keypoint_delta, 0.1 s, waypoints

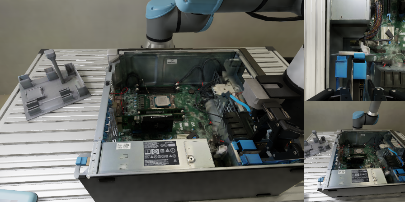R 227 333 192, 0 100 -1, -5 1 100, 34. Camera 485, 1 72 69, 100 -1 0

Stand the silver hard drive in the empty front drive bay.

R500470499500501497500500506
